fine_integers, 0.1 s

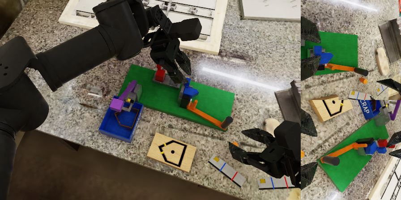R 427 -156 110, 43 56 -71, 79 -61 0, 54. L 575 35 147, -2 -57 -82, -100 5 -1, 28. Camera 168 42 796, 41 12 -90, 27 -96 0
42688,-15605,10993,-23608,-11678,-9725,5362,57462,3489,14707,18175,-19249,5786,2829

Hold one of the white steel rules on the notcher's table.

37872,-17410,7991,-23263,-13370,-8414,6452,57383,3297,16107,18111,-19241,5807,2866
